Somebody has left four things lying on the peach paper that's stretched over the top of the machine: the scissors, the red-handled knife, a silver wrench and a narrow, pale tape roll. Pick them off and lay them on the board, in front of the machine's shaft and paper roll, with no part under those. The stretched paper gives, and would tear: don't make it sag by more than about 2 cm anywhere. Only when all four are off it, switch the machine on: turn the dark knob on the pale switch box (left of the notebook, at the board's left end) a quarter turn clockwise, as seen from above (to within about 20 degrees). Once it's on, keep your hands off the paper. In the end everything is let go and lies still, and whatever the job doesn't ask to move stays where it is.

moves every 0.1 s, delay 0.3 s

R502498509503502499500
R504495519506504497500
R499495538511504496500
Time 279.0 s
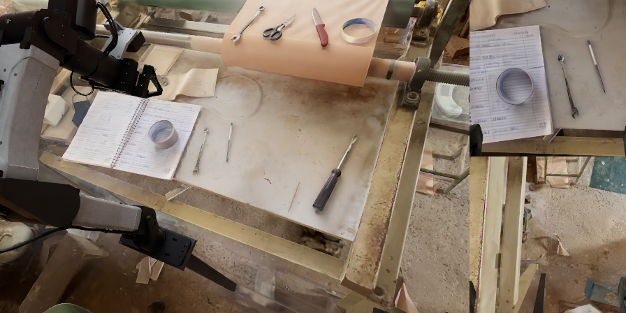C556 R593601301515588544593502463098 L423600368515590542593502463098

R494496552514503496500
R485500568515501497500
R480501578516499497500
R477502584517498497500
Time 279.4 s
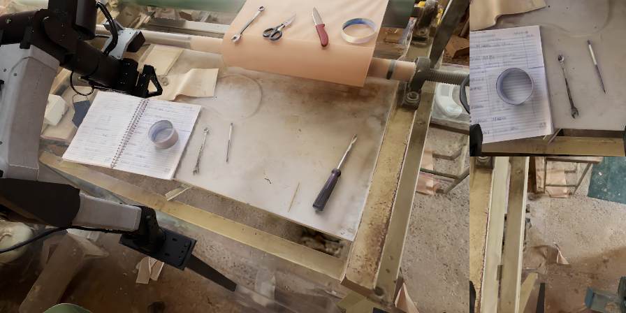C556 R593600305518586548593501463098 L423600368515590542593502463098

R476502585518499496500
R476501585518499496500
R475499586519499496500
R476499586519499497500
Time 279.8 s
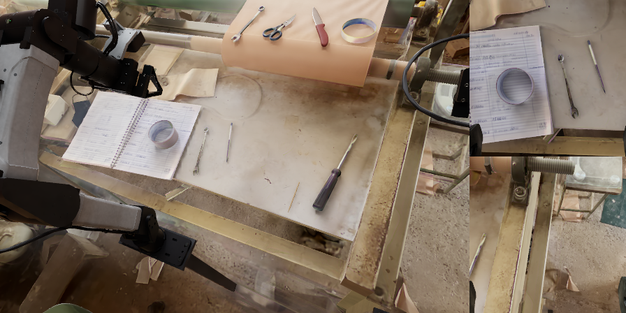C556 R583603330516578561596503471098 L423600368515590542593502463098

R475496586519498497500
R474490586521498496500
R473486586521498496500
R473488583520497496500
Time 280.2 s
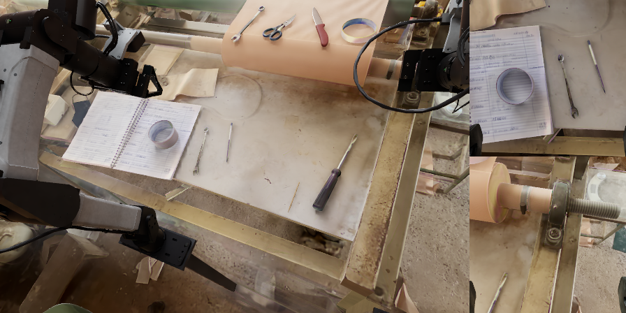C556 R574608352515571569597503476098 L423600368515590542593502463098

R473492580518497497500
R476495571516498497500
R478497564514498497500
R482495552512498498500
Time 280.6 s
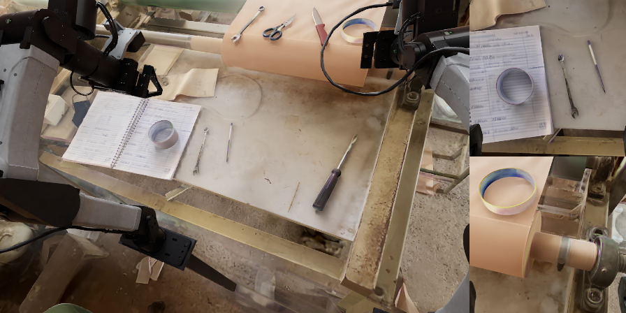C556 R563612381513559579598502483098 L423600368515590542593502463098

R486493543511498498500
R490492530509499498500
R493491523507500499500
R495492514505500499500
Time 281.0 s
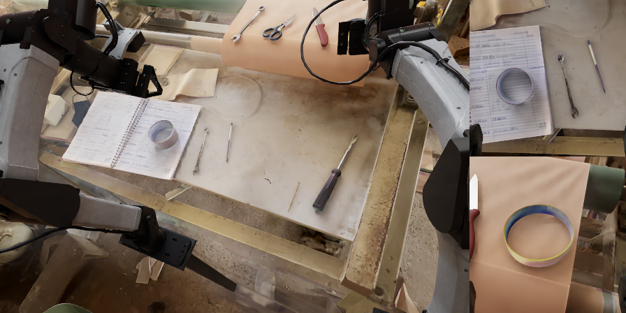C556 R556615400511551585599502486098 L423600368515590542593502463098

R496493510504500499500
R497497506
R497497505
R497497505
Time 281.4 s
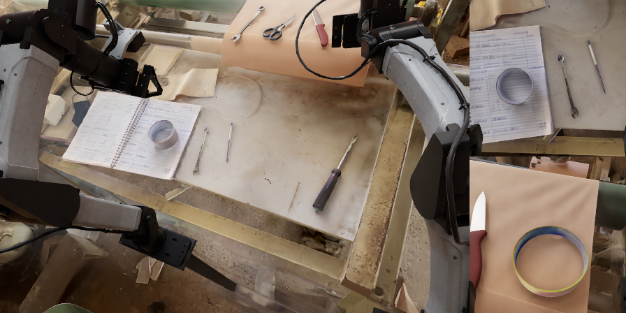C556 R555614406511547588599502487098 L423600368515590542593502463098

R497497505
R498497505
R499498504
R500499502
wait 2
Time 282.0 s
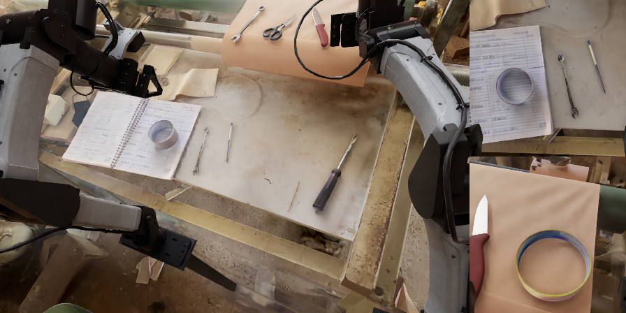C556 R554614407511545588599501487098 L423600368515590542593502463098

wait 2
R501506503498500500500
R502513506496499500500
R506521515496500500500
R511529522494500500500
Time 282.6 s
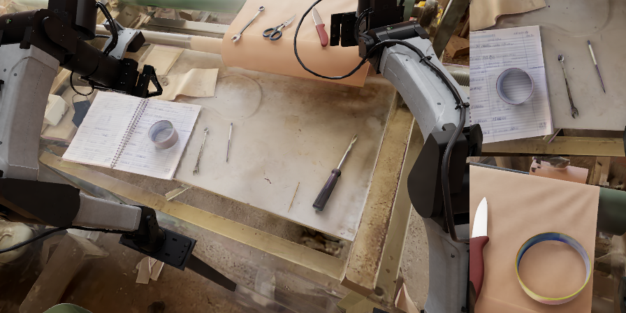C556 R554613407511545589599501487098 L423600368515590542593502463098

R510529523496500501500
R511526520497500501500
R510526511497500501500
R507522508
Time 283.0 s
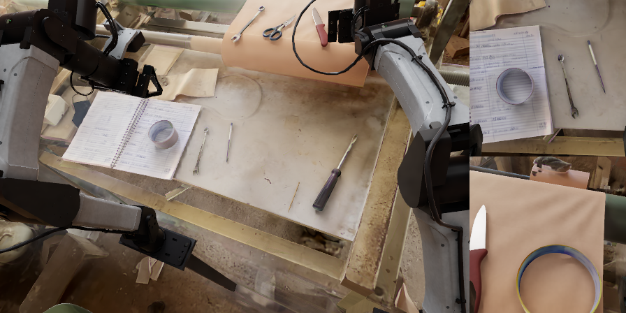C556 R554615414511543590599501487098 L423600368515590542593502463098

R504520504
R503519504497499501500
R504518503497499501500
R504518501496499500500
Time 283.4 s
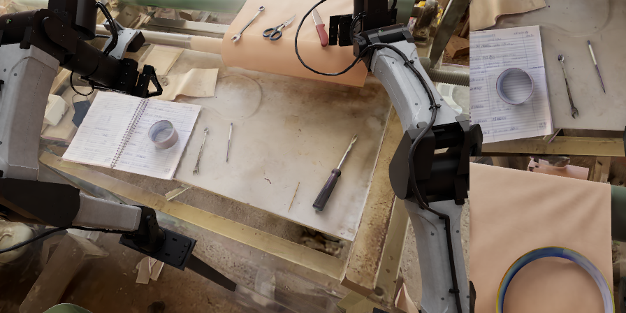C556 R556622419512544589599501486098 L423600368515590542593502463098

R504513499497499500500
R504509499
R504509499
R504509498497500501500
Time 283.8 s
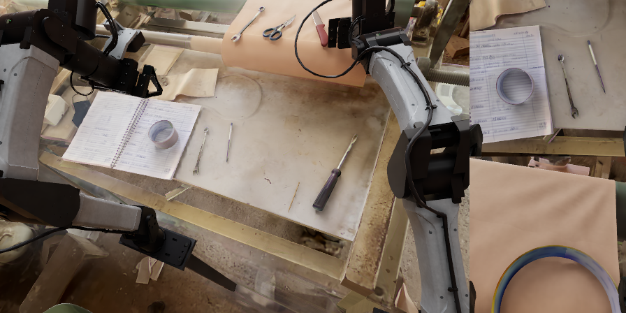C556 R556625420512544589599501486098 L423600368515590542593502463098

R504509498
R503508498
R501507498
R500505499
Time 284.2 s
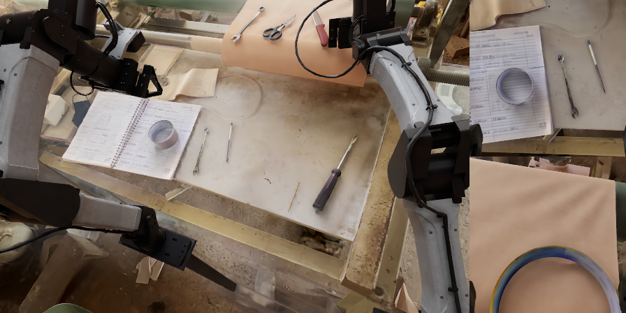C556 R557625420512544589599501486098 L423600368515590542593502463098

R499503499
R499502499
hold
hold
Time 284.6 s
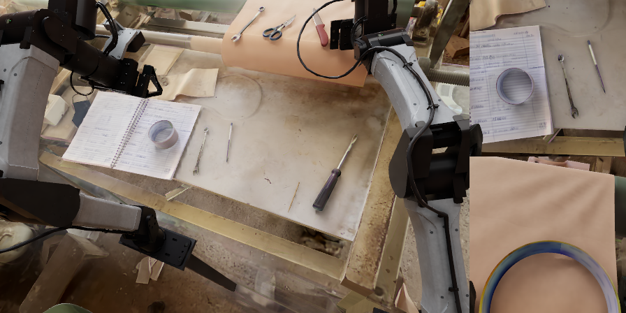C556 R557626420512546588599501486098 L423600368515590542593502463098

hold
R499500500500500500460
R499500500500500500460
R499500500500500500460
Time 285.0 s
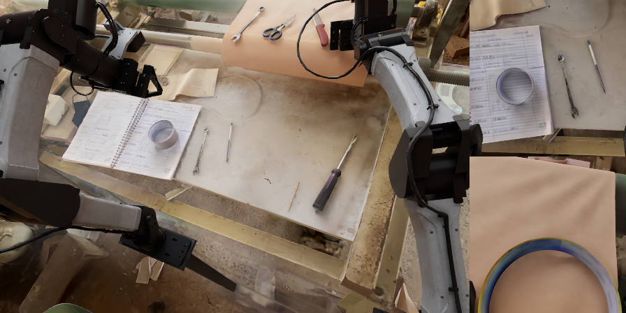C556 R557627419512546588599500486098 L423600368515590542593502463098

R499500500500500500460
R499500500500500500460
R500497497499500500490
R500494493497500500490
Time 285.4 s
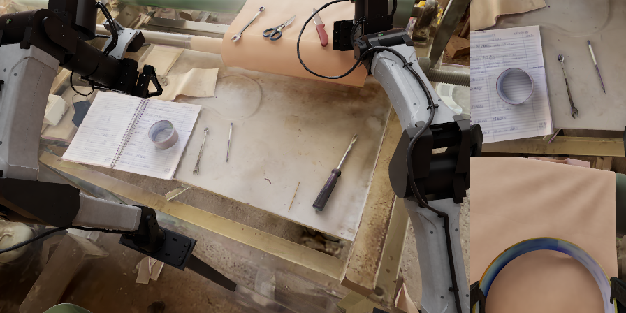C556 R557627419512547588599500486085 L423600368515590542593502463098

R505463490506506501490
R510431487514512501490
R494437462511517501490
R473443438507519501490
R453451420506520501490
R444449421510521502490
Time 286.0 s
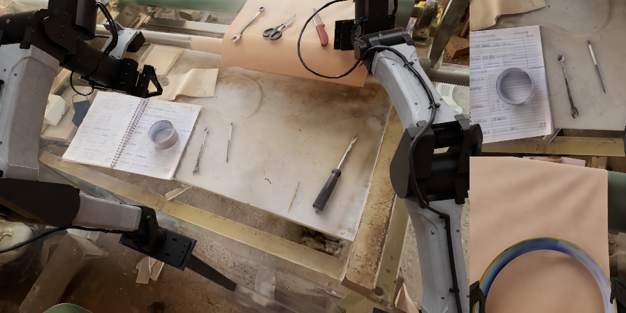C556 R558627419514547587599501483085 L423600368515590542593502463098

R444463435515518504490
R448478448517516506490
R465511464515511505490
R481534475513508504490
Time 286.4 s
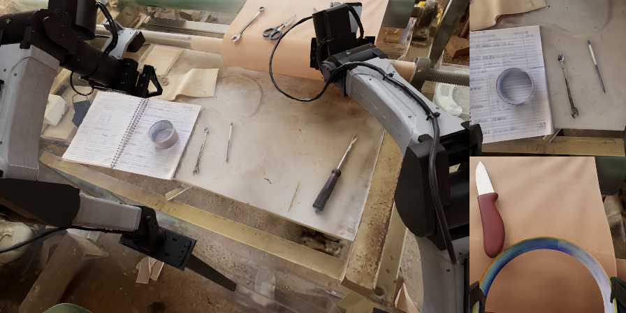C556 R540621394528549582595499469085 L423600368515590542593502463098

R500551486510507503490
R508553495510506503490
R506547503510505503490
R504553504507504501490
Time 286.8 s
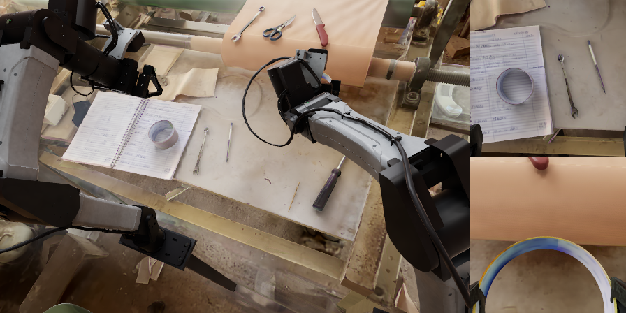C556 R525636380531548582594500465085 L423600368515590542593502463098

R504547503504504500490
R505537501504503500490
R504519502505503500490
R504508503506503500490
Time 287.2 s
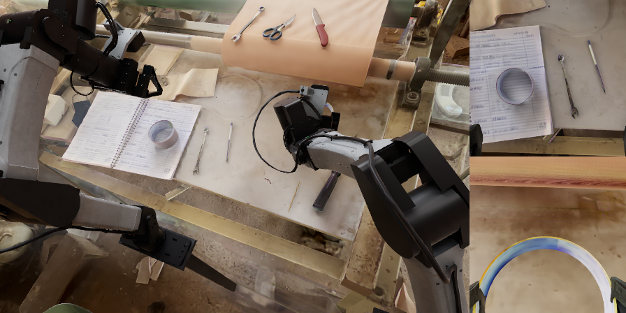C556 R526659378533548581593500463085 L423600368515590542593502463098

R503503504505503500490
R504504502504503499490
R505503500503503499490
R505500500502503499490
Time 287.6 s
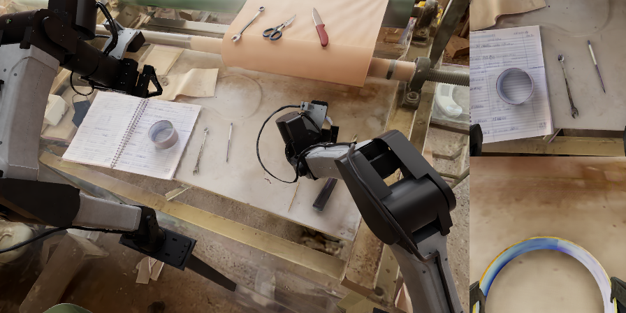C556 R526669377533548581593500462085 L423600368515590542593502463098

R505499499502503499515
R505499499501503499515
R505500499501503498513
R505500499501503498500
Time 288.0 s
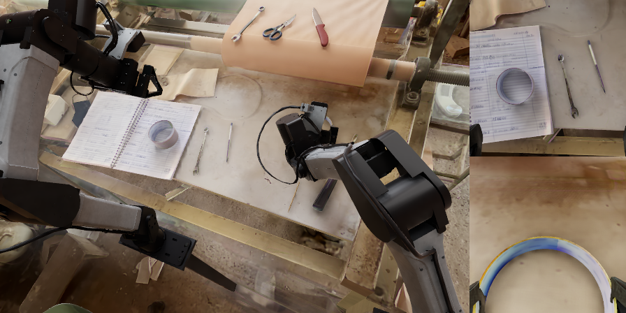C556 R526670378533547582593501462085 L423600368515590542593502463098

R504499499
R503499499
R502498500
hold
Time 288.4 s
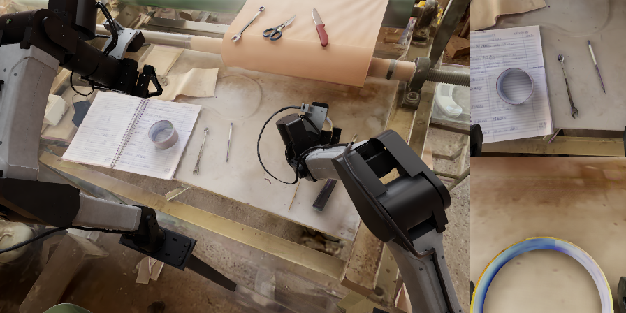C556 R527670378535547581592500461098 L423600368515590542593502463098

hold
hold
hold
R499497499
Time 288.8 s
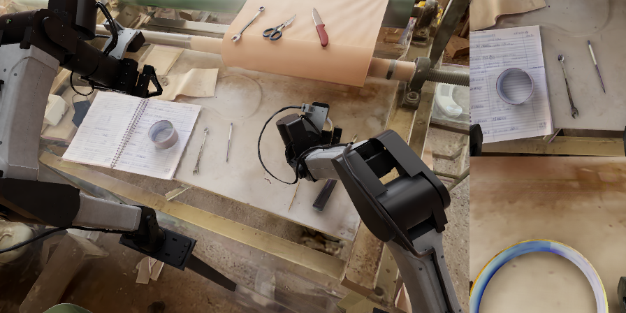C556 R527670378536546581591500459098 L423600368515590542593502463098

R499494499498500500500
R497490500499499500500
R496484502500499500500
R496482503
R497482504
R497481505503500501500
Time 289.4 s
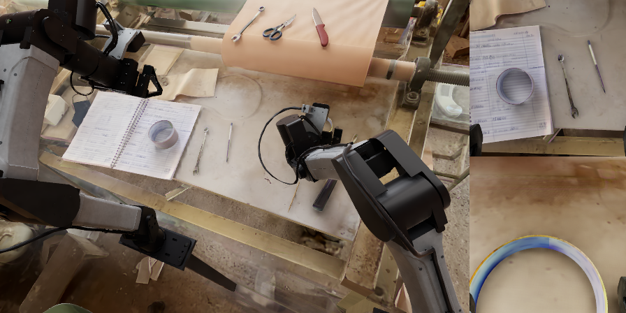C556 R528671377537547580591498459098 L423600368515590542593502463098

R497480505503500502500
R496481505503500502500
R497481505503500502500
R497481505503500501500
R497482504503500501500
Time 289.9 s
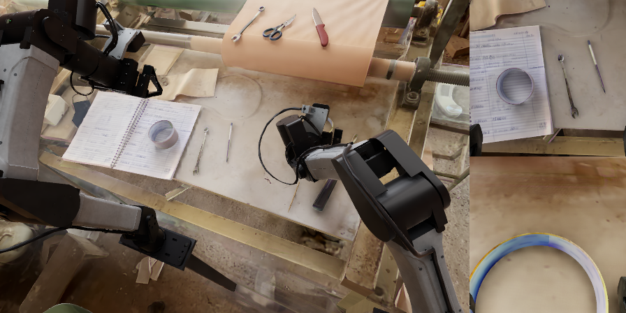C556 R528671377537547580591498459098 L423600368515590542593502463098

R497485504503500501500
R498491502
hold
R499503499
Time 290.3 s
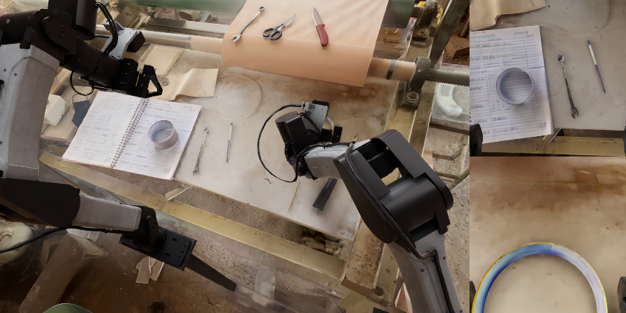C556 R527668378537546581591499459098 L423600368515590542593502463098

R499503499
R499503499
R500503499
R500503499
R501503499
R501503499
R500503499
R501503499
R501503499
R501503499
R500503499
R501503499
R500503499
R502500496497500499500 L504498510503499499500
R503498492495500498500 L509496520506499498500
R502481487494498499500 L521496538510499496493
R501463483495496501500 L532497553512500494493
R516451468495496504500 L543501566513502493489
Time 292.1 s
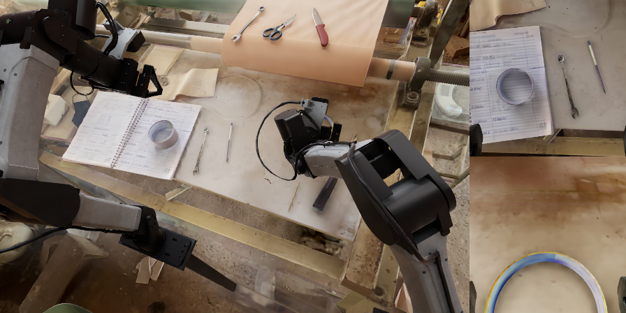C556 R527666378537546581591499459098 L423600368515589543593502463098

R531451455493495505500 L549503573513503493492
R545463442489495504500 L554502577514503493488
R553474440486496504500 L556498578516503492492
R553481438483495504500 L555496578516503492489
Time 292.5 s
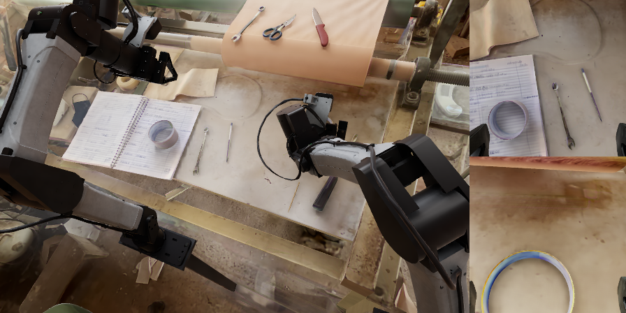C556 R529659373536549580592497461098 L431602379519586547592501461088

R549484436482493504500 L554495577516503491492
R546482436483492504500 L554497576515503492488
R544481437485492504500 L554501573513504492492
R539483445487493504500 L551501567512504493490
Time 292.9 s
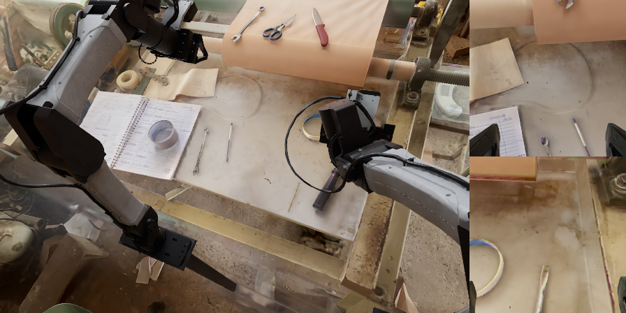C556 R548643352532557575592499461098 L451608403527580553589500454072

R534486451489494504500 L547502562511503493494
R526491461490495504500 L540502552510503494492
R522494468492496504500 L534502545510502494495
R514496479494496503500 L527504536508502494500
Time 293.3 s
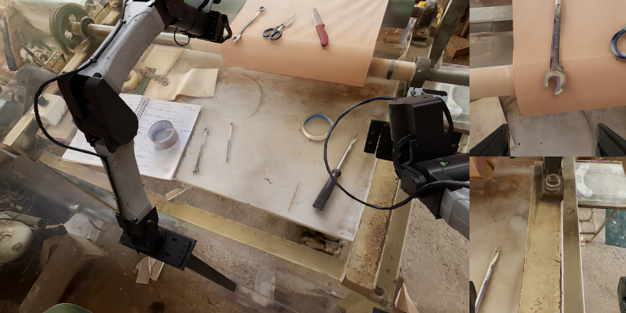C556 R565631335530563571592500462098 L466613425533573560587501451058

R509494487497497503500 L522505531508501494500
R501494495499497502500 L517511524506501496500
R498493499500497502500 L514518518504501497500
R497492501501497502500 L512519513502501497500
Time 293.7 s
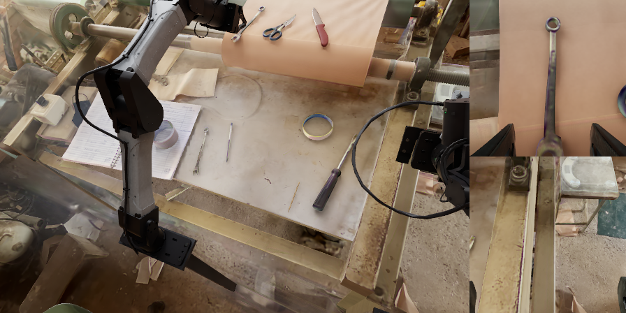C556 R574628325529568567592500461098 L476616438537567564586501449052

R497492501502497502500 L510521509500501498500
R497491502502497501500 L508518507
R498491502502498501500 L507514506
R498492502 L507510505
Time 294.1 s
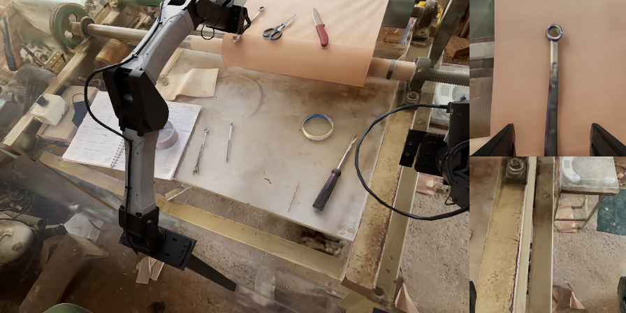C556 R575629324528569566592499461098 L478620442538565566586502449052

R499494501 L507508504
R499497500 L507509504
R500500500 L506509504
L506509503
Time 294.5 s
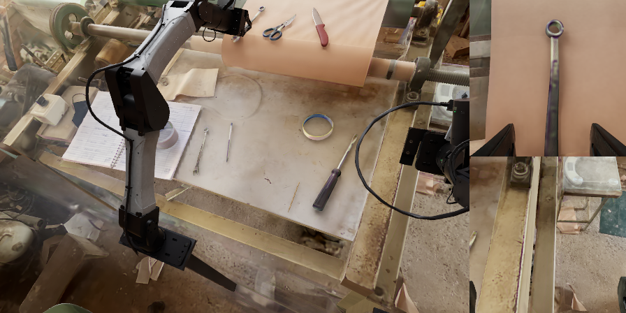C556 R574627324527569568593501463098 L478622442538565566586502449052

L504506502
L502502501
hold
L500496500
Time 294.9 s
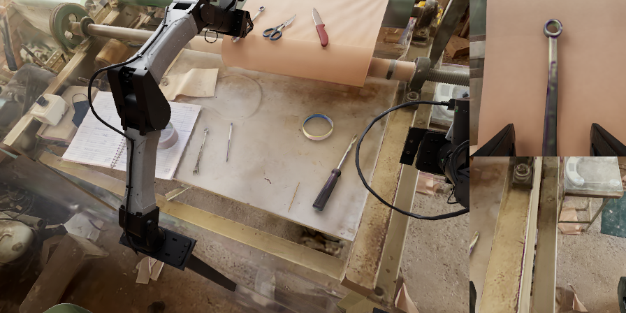C556 R574627324526569568593501463098 L479624443539565565586501448052

L500497500
L499497500
L500497500
L499497500
L499497500
L500498500
L499498500
L499498500
L499498500
L500497500
L499498500
L500498500
L499498500
L500498500
L500498500
L499498500
L498505498498500502493
L497513496495500503493
L496520493492500504480
L494529491490500505483
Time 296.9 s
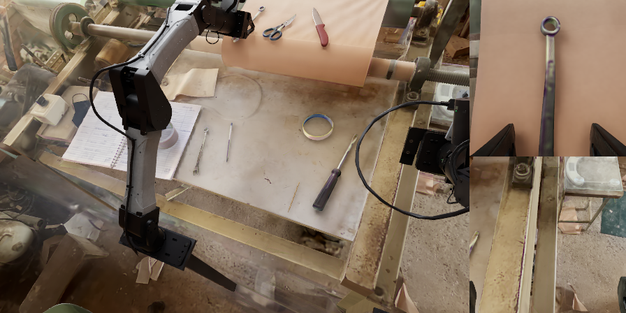C556 R574627324526569568593501463098 L480625443539565565586500448051

L495531492490500505478
L496529493491500505486
L497527494492500504484
L497526495493500504490
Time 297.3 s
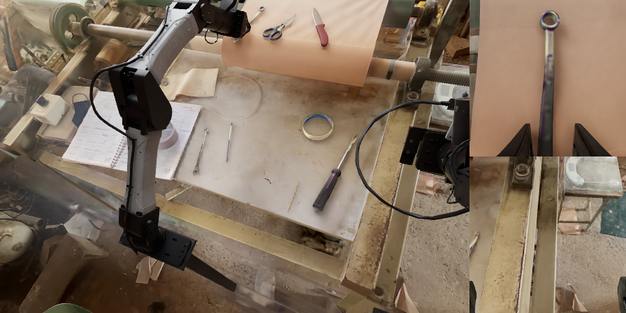C556 R574627324526569568593501463098 L479625442538567563586500448027

L499523499495500503488
L500521501496500502489
L499515500497500502490
L499510499497500501490
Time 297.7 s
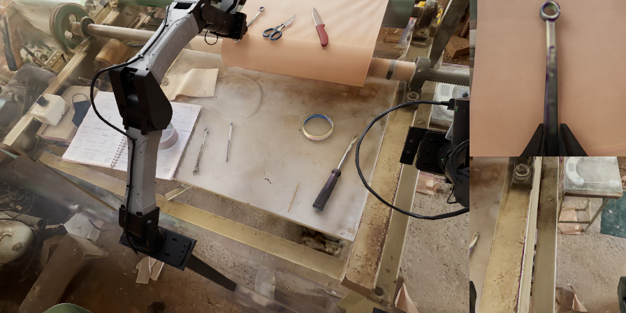C556 R574627324526568568593501463098 L479626441537569562586500448011

L500487500502500499490
L500465502507500497490
L497446490511496495490
L494432477515493493490
L488448446510491495490
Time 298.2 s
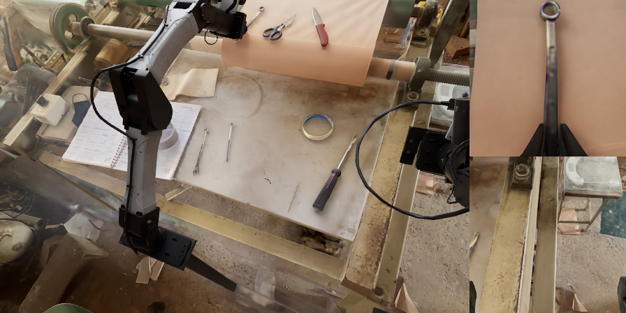C556 R574627324526568568593501463098 L479625441538569562586500448010

L486455426508491496490
L485465417506490497490
L484474420505489497490
L486483427507487496490
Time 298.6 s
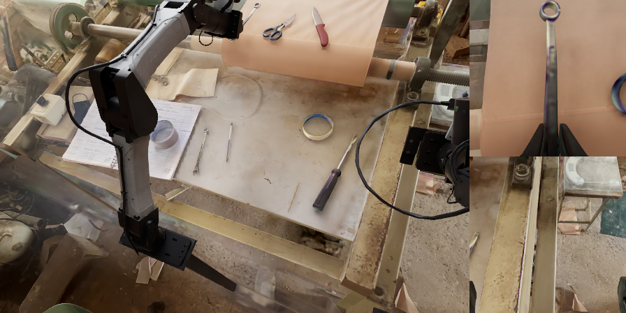C556 R574627324526568568593501463098 L476618430535568565588500452010

L487489432508487494490
L494505444510491492490
L500517455511495490490
L502539477511496491490
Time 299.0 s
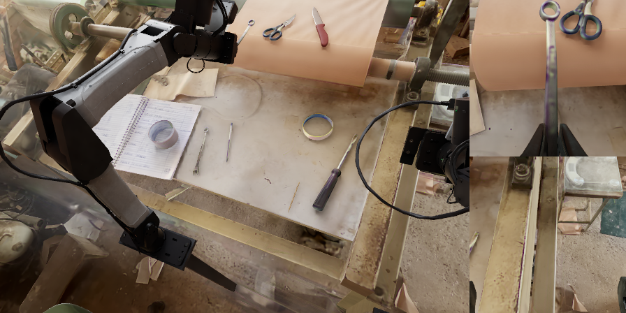C556 R574627324526568568593501463098 L473613400532567567590501457010

L503554494510496492490
L501561505508496493490
L501563509508496494490
L501558509506497496490
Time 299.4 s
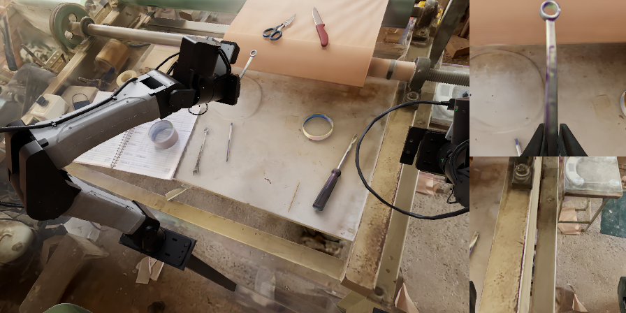C556 R574627324526568568593501463098 L473627382533564569590499457010

L500554508505497497490
L500540507505497497490
L499532506505497498490
L499520506505497497490
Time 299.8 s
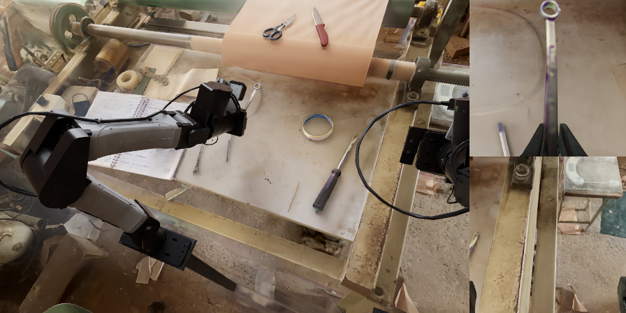C556 R574627324526568568593501463098 L472653380532566568591500458010

L498513506505497497490
L497510504504497498490
L495511502502497500490
L494508501502497500490
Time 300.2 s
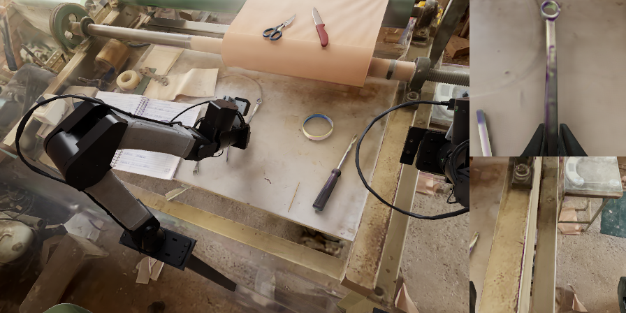C556 R574627324526568568593501463098 L471666380531567568591501458010

L494506500502497500490
L494503500502498500526
L494502501502498500526
L494503501501498501520
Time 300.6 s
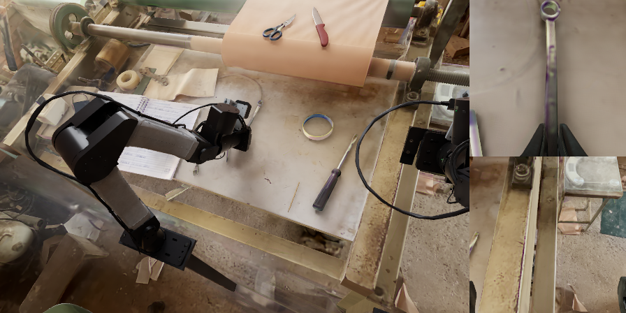C556 R574627324526568568593501463098 L472669380531566568591500458010

L493505499
L493506498500498502500
L494505498
L496504499
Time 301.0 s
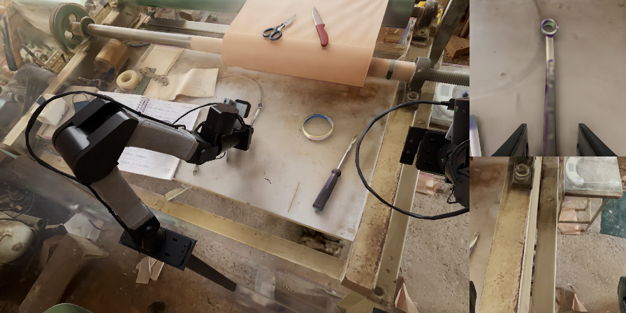C556 R574627324526568568593501463098 L472668380532564570591499458035

L499502500
hold
hold
hold
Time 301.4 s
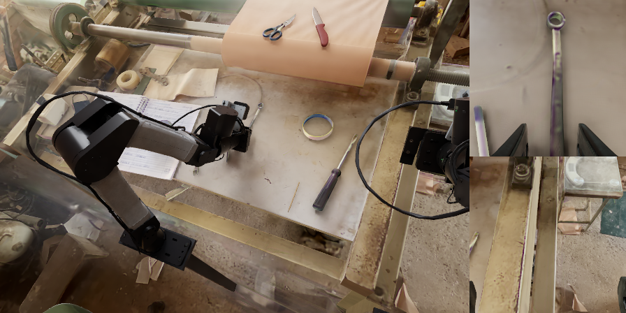C556 R574627324526568568593501463098 L471669380530565570592501460035

hold
L495501495496500503500
L490502490493500507500
L495484487491505508500
L504460487493510506500
L515435500495517502517
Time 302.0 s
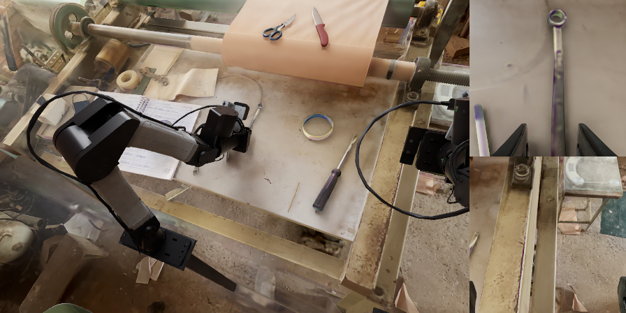C556 R574627324526568568593501463098 L470670379529566569592502460035

L522421511497522499517
L522420518496525499525
L522424516495527501517
L524427512494530501526
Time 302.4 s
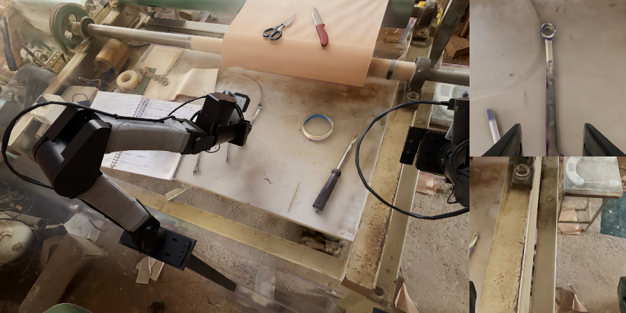C556 R574627324526568568593501463098 L472657380532569565588502453047

L528430511494532501517
L529445530495524502519
L529455548496516501511
L530481554496510502506
